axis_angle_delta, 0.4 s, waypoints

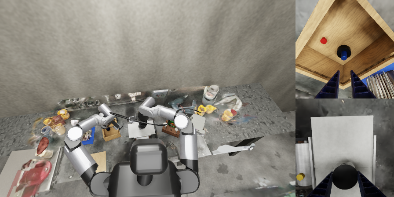R 428 25 127, -3 26 -97, 99 12 0, 44. L 467 315 84, 12 22 -97, -86 50 1, 22. Camera -106 -21 1155, 62 -2 -78, -5 -100 -1

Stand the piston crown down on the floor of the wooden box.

right position: 0.0 -0.1 -0.2; rotation: -0.78 0.56 -0.27 0.1; gripper: 0.0
left position: 0.0 -0.2 0.9; rotation: -0.62 0.05 -0.79 0.3; gripper: 2.1
